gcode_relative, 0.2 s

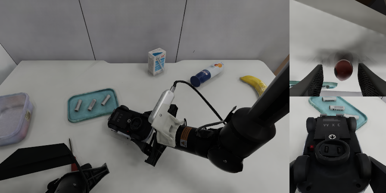R 234 -16 70, 50 72 -48, 87 -44 24, 80. L 126 159 18, 57 27 -77, -46 89 -3, 45. Camera 3 -15 465, 66 -2 -75, -2 -100 1

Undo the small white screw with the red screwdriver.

T1 G91 G1 X0.0 Y0.0 Z0.0 A0.0 B0.0 C0.0 S38.5
T2 G91 G1 X0.0 Y0.0 Z0.0 A0.0 B0.0 C0.0 S43.8
